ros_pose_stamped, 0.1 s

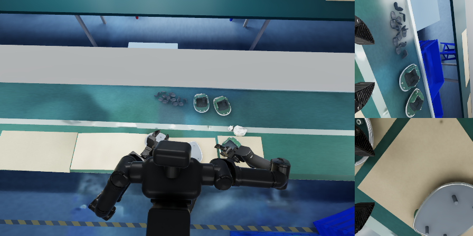R 216 -355 99, 31 38 -87, 57 66 49, 73. L 281 85 307, 77 -40 -50, -43 -90 6, 61. Camera -33 -22 1506, 34 1 -94, 3 -100 0
right_pose: {position: {x: 0.2157, y: -0.3548, z: 0.0990}, orientation: {x: 0.336, y: 0.907, z: 0.240, w: 0.080}}
right_gripper: {position: 0.0730}
left_pose: {position: {x: 0.2814, y: 0.0851, z: 0.3066}, orientation: {x: 0.847, y: -0.176, z: 0.482, w: 0.135}}
left_gripper: {position: 0.0612}

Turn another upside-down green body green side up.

right_pose: {position: {x: 0.1818, y: -0.3394, z: 0.0935}, orientation: {x: 0.325, y: 0.899, z: 0.280, w: 0.085}}
right_gripper: {position: 0.0737}
left_pose: {position: {x: 0.2815, y: 0.0850, z: 0.3065}, orientation: {x: 0.847, y: -0.177, z: 0.483, w: 0.135}}
left_gripper: {position: 0.0616}
